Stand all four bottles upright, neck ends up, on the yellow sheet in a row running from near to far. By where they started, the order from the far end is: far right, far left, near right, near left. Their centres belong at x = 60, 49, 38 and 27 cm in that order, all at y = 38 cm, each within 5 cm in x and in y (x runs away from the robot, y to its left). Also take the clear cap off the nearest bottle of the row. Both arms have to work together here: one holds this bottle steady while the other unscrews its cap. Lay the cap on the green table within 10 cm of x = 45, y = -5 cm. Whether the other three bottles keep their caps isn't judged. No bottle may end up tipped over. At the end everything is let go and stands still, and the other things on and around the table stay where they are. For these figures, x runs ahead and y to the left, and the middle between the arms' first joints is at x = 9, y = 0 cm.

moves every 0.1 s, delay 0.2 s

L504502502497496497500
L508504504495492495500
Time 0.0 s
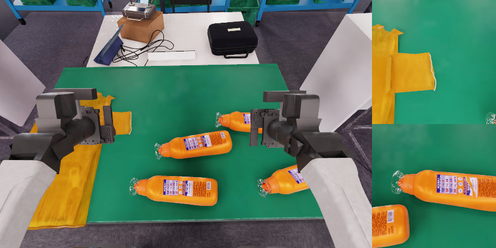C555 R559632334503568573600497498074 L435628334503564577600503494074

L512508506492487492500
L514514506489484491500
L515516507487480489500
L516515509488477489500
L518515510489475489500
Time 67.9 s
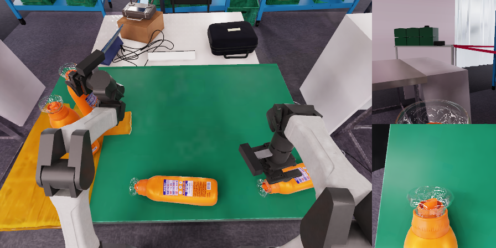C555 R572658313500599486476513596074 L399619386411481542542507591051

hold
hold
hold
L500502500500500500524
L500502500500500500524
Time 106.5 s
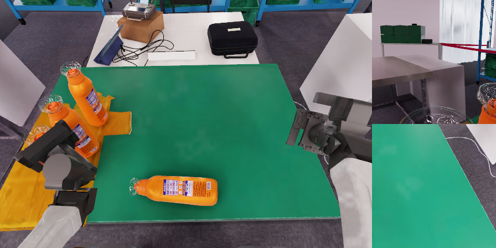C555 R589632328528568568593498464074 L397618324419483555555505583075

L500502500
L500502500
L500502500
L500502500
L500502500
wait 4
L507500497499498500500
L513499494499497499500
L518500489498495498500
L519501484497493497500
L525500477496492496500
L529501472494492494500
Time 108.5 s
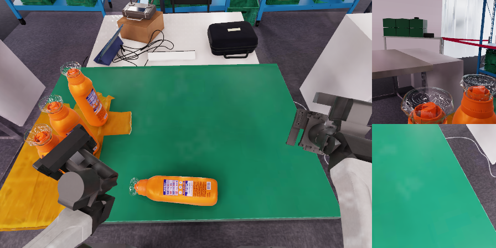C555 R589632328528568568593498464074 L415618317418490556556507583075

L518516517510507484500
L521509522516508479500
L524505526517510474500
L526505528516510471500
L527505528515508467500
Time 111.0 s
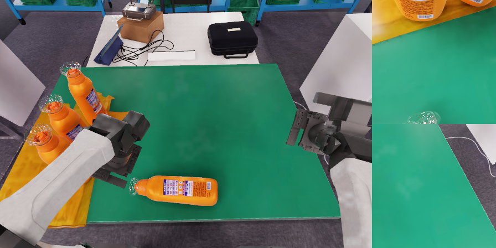C555 R589632328528568568593498464074 L455651311466594509526500596075

L526499498495490488500
L521501500497492491500
L517502501498494493500
L514503500498495494500
L512505499497496495500
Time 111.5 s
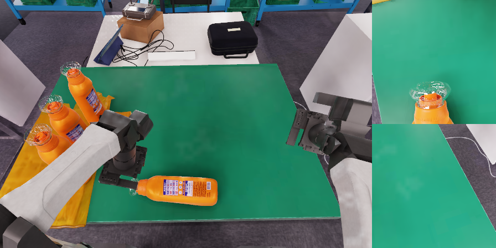C555 R589632328528568568593498464074 L461653309477597499517505598075

L511507498497496496500
L509509498497496497500
L507507498497497498500
L506505499498497499500
L504503500
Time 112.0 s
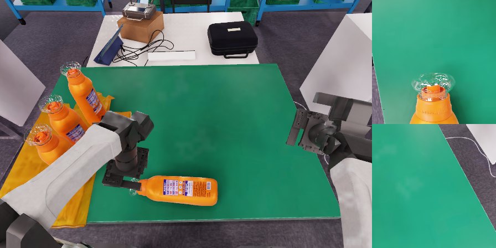C555 R589632328528568568593498464074 L463654308481598496514507599075

L504503500
L503503500
L503503500
L503503501
L503502501
L503502501
L503502501
L503502501
L503503501
L503502501
L503501501
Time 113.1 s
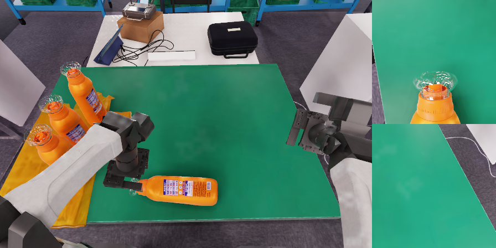C555 R589632328528568568593498464074 L463655308481598495513508599075

L503500500
L503500501
L503500500
L503500501
L503500501
L502500501
L502500501
L503500501
L502500500
L502500501
L502500501
L500514500500501502500
L497529499500501505500
L495526496499501505500
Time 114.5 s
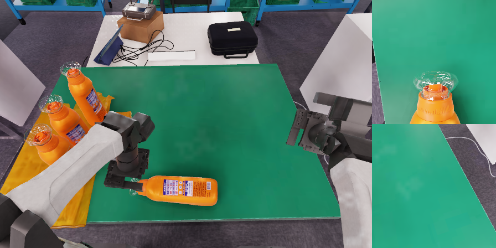C555 R589632328528568568593498464074 L464657309482598495512507599075

L492529494499501506500
L490529498501501506500
L490527497500501506500
L490524497500501505500
L491521499500501504500
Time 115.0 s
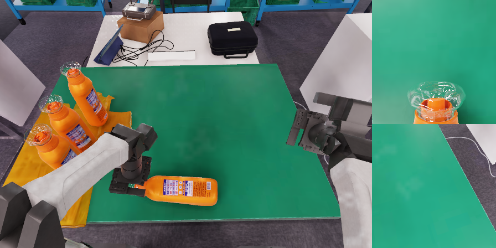C555 R589632328528568568593498464074 L462670307478597494513509599075

L490519498500501504500
L490516498499501504500
L491513499500501504500
L492511500500501503500
L492508501500501503500
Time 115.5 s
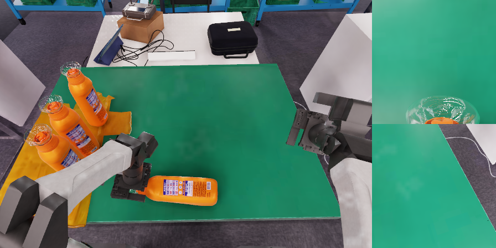C555 R589632328528568568593498464074 L461676305477597493513510599075

L494501504501501502500
L497495506503501502500
L497495507503501501500
L498495507503501501500
L498495506503501501500
L498495506503501501500
L497495506503501501500
L497495506503501501500
L498495506503501501500
L498495506503501501500
L497495506503501501500
L497495507503501501500
L498495506503501501500
L498495506503501501500
L497495506503501501500
L498495507503501501500
L498495506503501501500
L498495506503501501500
L497495506503501501500
L498495506503501501500
L498495506503501501500
L497495506503501501500
L498495507503501501500
L498495506503501501500
L497495506503501501500
L497495506503501501500
L498495506503501501500
L499497504502501501460
L500498502500500500460
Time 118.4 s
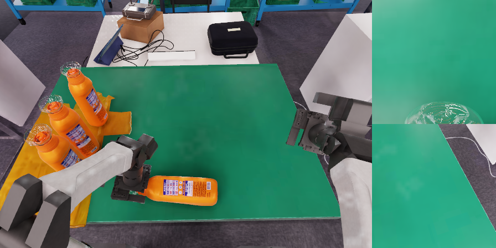C555 R589632328528568568593498464074 L461678305477597493512510599068

L501500500499500500460
L501500501500500500460
L501500501500500500460
L500500501500500500460
hold
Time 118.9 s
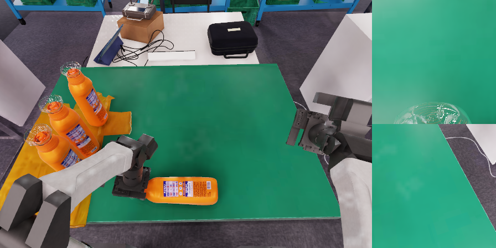C555 R589632328528568568593498464074 L461678305477597493512510599052

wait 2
L501489504505500498490
L502477507510500496490
L503463510516501494490
L504453512520502493490
L501456511520509497490
L498462510518514502490
L496467509517520507490
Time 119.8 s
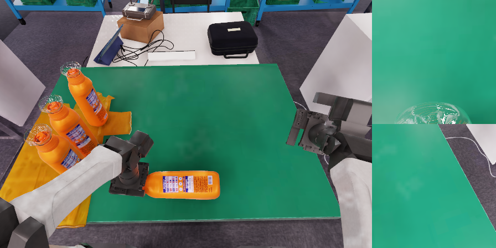C555 R589632328528568568593498464074 L461666308484598511515491599052

L495467511517522509490
L495465513518523510490
L496464515518524511490
L497462516518524511490
L497459517519524511490
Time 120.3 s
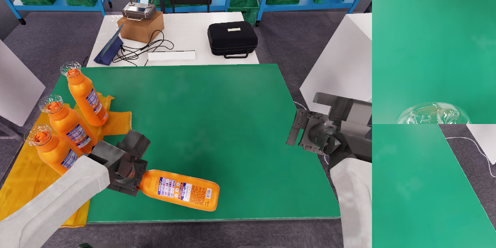C555 R589632328528568568593498464074 L460658309479593531541479589052

L497457518520524511490
L498455517520524511490
R493499499499500503500 L498455516519524512490
R486497498498501506500 L498455515519523512490
R478494498498503509500 L499454514519523512490
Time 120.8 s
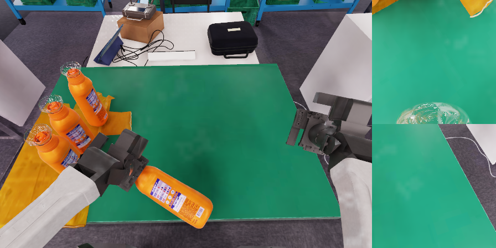C555 R588632328528568568593498464074 L459649313481583552565471570052

R475488502499504510500 L499454513519523512490
R472486504500505511500 L499455511519522513490
R471487503498506513500 L499456510519522514490
R468489502497507514500 L498459508518521515490
R467488503497508515500 L498462507517521516490
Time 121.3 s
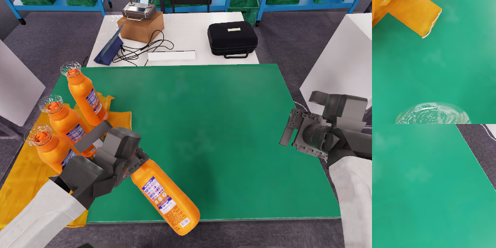C555 R577631325520576562591509460074 L460636318491566575586467539052

R465487502497508515500 L498466505517520517490
R465487502497508516500 L499470504516520518490
R464487502496508516500 L499476502515519519490
R463487502496508517500 L500481501514519520490
R462487503496508517500 L502483500514519520490
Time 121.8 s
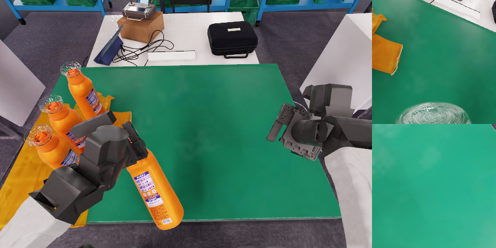C555 R564627322510583554585521452074 L462624322501546589597477511052

R461486502496508517500 L503483500514519520490
R461486502496508517500 L505484499515519520490
R461486501495508518500 L506485499515518520490
R460486500495508518500 L508487498515518520490
R459486500494508518500 L509488498516518520490
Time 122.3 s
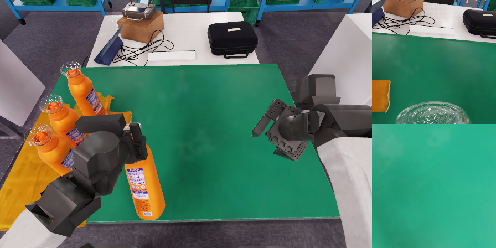C555 R550624321498588548576532444074 L464619324513529595599498487052

R458486500494508518500 L510489498517517520490
R458485500493508518500 L511490497517517520490
R457486499493507518500 L512492496517516520490
R457485500493507518500 L512493495518516520490
R458486499493507518500 L514495493519516520490
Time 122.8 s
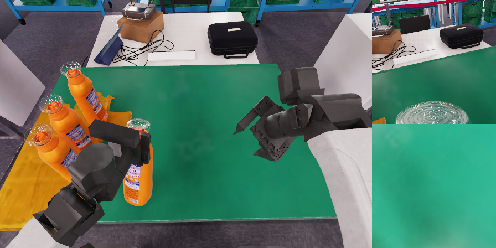C555 R537620319485589542566541436074 L468617325526514595594520471052

R459485498492508518500 L516496492519516519490
R460485497492508517500 L519499491520516518490
R461485498491508517500 L521500490521516517490
R462486498491508517500 L524504488520516517490
R463486498491508517500 L527505487520516516490
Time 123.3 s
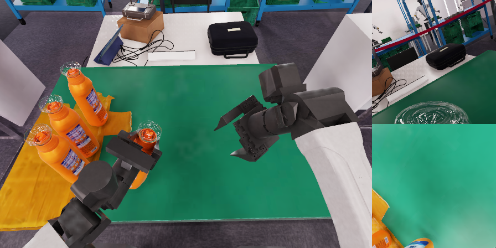C555 R522616317471588537552548429074 L475618323543498590581544462052

R465487498492507516500 L529506489518515513490
R468489499493506514500 L528509491515514512490
R472492500493505512500 L525510493512512510490
R479495500494504509500 L518505494509508508490
R482499500495503507500 L511500494506505505490
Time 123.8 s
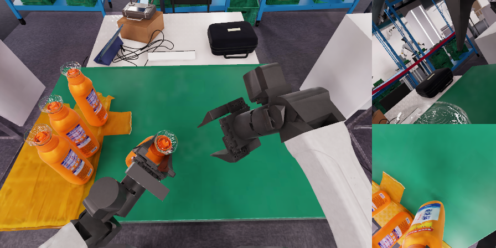C555 R510612316458585533538550422074 L485621320560486579568562459052

R483502500496502505500 L505496495505503503490
R483505499496501503500 L502494497504502502490
R485508498495501502500 L502495497504501502490
R487508498496501502500 L501495498503501501490
R488509499496502502500 L501496498503501501490
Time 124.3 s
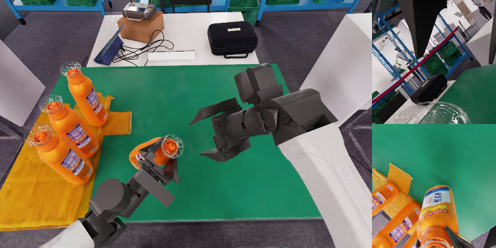C555 R504610315454582533533551421074 L487623320564486576564565458052

R488509499496502501500 L501496498503501501490
R491507498496501501500 L500496498503500501490
R494506499497501500500 L500495498503500501490
R497506500 L500495498503500501490
R497506500 L500495498503500501490
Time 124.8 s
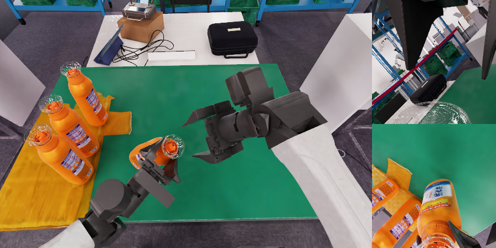C555 R501611315452582532531550419074 L487623319564486576563565458052

R497506500 L500495498503500501490
R497506500 L500495498503500501490
R497506500 L500495498
R498506501 L499496499
R499506501 L498496499
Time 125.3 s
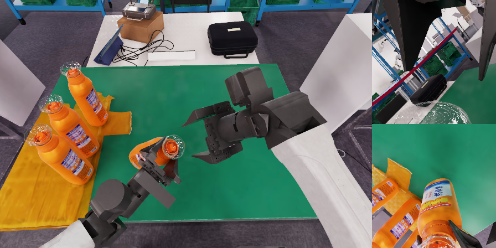C555 R500611315452582531531549419074 L488623319565486575562567459052

R499504502 L498497500
R499504502 L498497500
R499503502 L498497500
R499503502 L498497500
R499503501 L498497500
R499503502 L498497500
R500503502 L498497500
R500503502 L498498500
R500503502 L499498500
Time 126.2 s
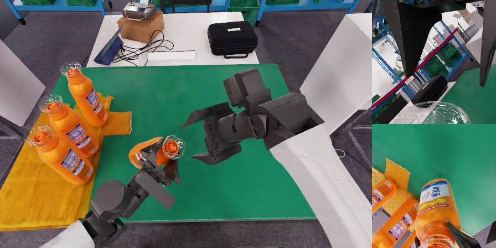C555 R500612315452582531531549418074 L488622319565485575562567459052

R500503502
R500503502
R500503502
R500502501
hold
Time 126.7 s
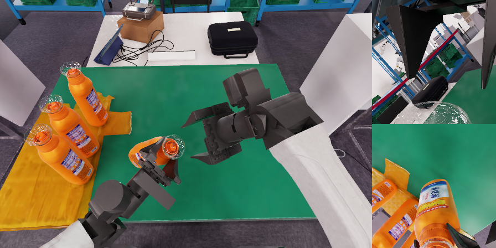C555 R500612315453583531531548418074 L488622319565485575562567460052

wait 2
R495510502
R489518505
R487522504
R488519503
R488510499
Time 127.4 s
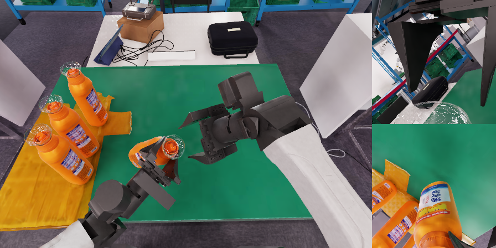C555 R497617317452582531532549419074 L488622319565485575562567460052

R488503495
R490498495
R491494494
R490490493
R491489493
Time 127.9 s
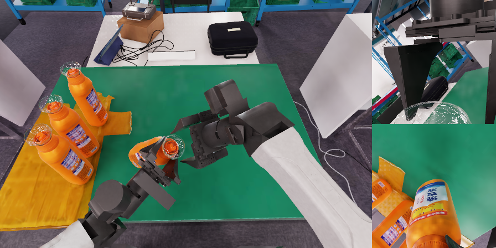C555 R492620315453583530533547418074 L488622319565485575562567460052

R493487494
R496487496
R497486497
R498487497
R498487497
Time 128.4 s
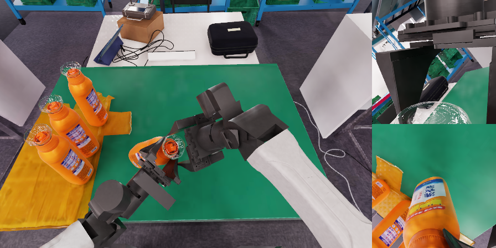C555 R490620314454584530532547417074 L488622319565485575562567460052

R498487498
R498487498
R498487498
R498487498
R498487498
R498489498
R499493499
R499494499
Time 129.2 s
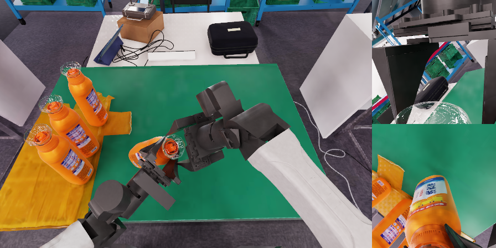C555 R490619313454584530532547418074 L488621319565485575562567460052

R499494499
R499494499
R499494499
R499494499
R499495499
R498495500
R499496500
R499496500
R499496499
R499496499
R499496500
R499496500
R498496499
R499496499501500502460
R499496500501500502460
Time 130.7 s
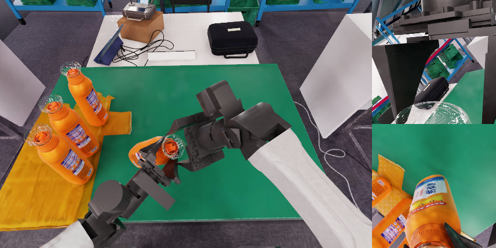C555 R490618313454584530532547418074 L488621319564485575563567460052

R499496500500500502460
R499496500500501502460
R499495500500501503460
R499496500499501503460
R499496500499501503490
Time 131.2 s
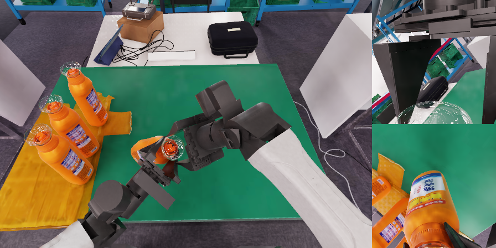C555 R490618313454584530533548419067 L487622319564485575563566459052

R499496500499501503490
R499496500511483495490
R499496499522464487490
R499496499532449481460
R501499498537440478460 L501502499
R502500497541434476460 L502502499
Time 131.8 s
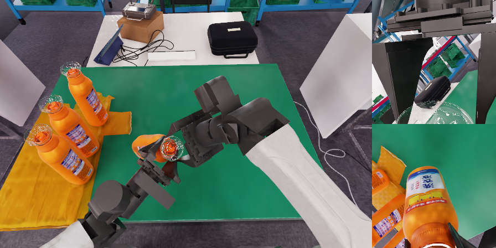C555 R490617314455584531560554441060 L487621319563484576563568462052

R503501496543431474460 L503503498497502498490
R504501497543430474490 L503503498497502497490
R504501496543429473490 L503502498497502497490
R508495489531445479490 L503504499496502497490
R513489484519462485490 L503507499496502498490
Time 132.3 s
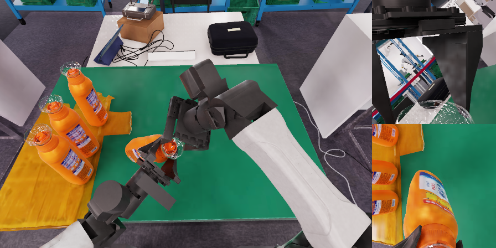C555 R490614317454581538589543516060 L487620319563483576562569463052

R514481484507479493490 L501504500497501497490
R514478489505488497490 L499501500497500496490
R510488497503493498490 L500500499498500496490
R504499501502496497490 L500500499498500496490
R503507504500497497490 L499500500497500496490
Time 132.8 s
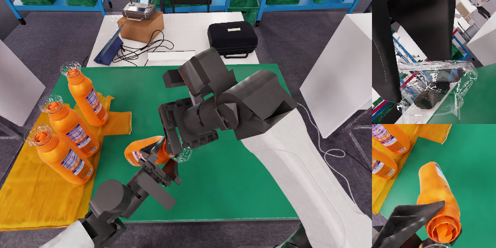C555 R494605310451579536582528549060 L488622319565485575560570461052

R503509504499498496490 L499499500498500496490
R503508504499498496490 L499499499498500496490
R503508504499499497490 L499499499498500496490
R503507504500499497490 L499499499498500496490
R503507504500499497490 L499498499498500496490
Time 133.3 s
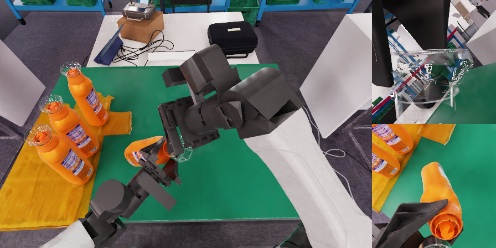C555 R494605310451580535582528550060 L488622319565486575560570461052

R503507504 L499499499498500496490
R503507504 L499498500498500496490
R503507504 L499498499498500496490
R503507504 L499498499498500496490
R503507504 L499498499498500496490
R503507504 L499497500498500495490
R503507503 L499497499498500495490
R502506503 L499497499499500496490
R502506502 L499497499499500496490
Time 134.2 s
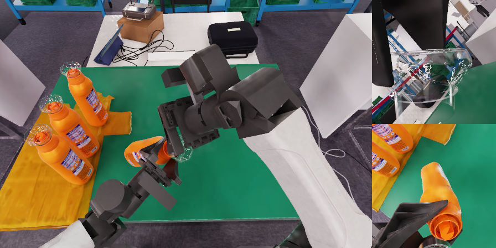C555 R494605310452580535581527552060 L488622319565486575560570461052

R502505502 L499497499499500496490
R502505501 L499497499498500496490
R501505501 L499497499498500496490
R501505501 L499497500499500496490
R501505501 L499495499499500495490
R501505501 L499496499499500495490
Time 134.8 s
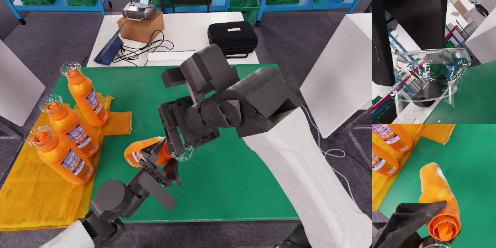C555 R494605311452580535581526552060 L488623319565487575560570460052

R501505501 L499496499499500495490
R501505501 L499496499499500495490
R501503501 L499496499499500495490
L499496499499500495490
L499498499499500496490
L499498500
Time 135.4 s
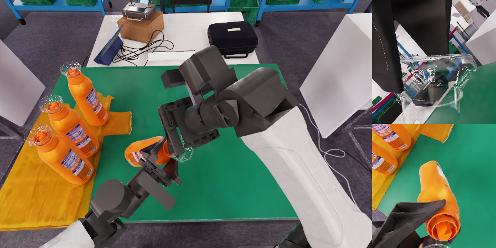C555 R494606311452581534582526551060 L488622319565486575561568460052

hold
hold
hold
hold
R506500500 L493487503503500498490
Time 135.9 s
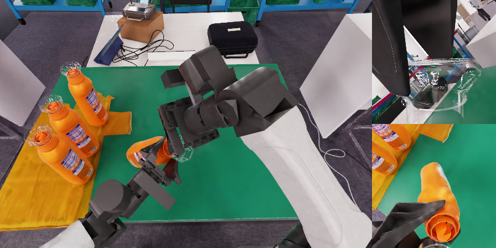C555 R494606311453581535582526551060 L488621319565485575562567460052

R512500501 L487473506507501496490
R515503501499500499490 L482461507511501494490
R516502499 L484453505513503494490
R513500496499497500490 L489454503512504495490
R510500496499497500490 L489450502513505496490
R507501497499497501490 L487446500514505496490
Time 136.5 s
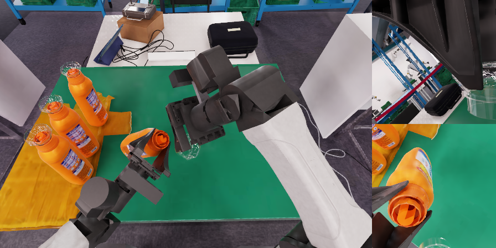C555 R500610314457584533584524548060 L480612323562473574567567468052

R505504498499497500490 L485443499515504496490
R503503497499497500490 L491454497512504497490
R501504499499497500490 L491456496512504498490
R500507501498497500490 L487455496512503499490
R501512503497498499490 L482448496514502499490
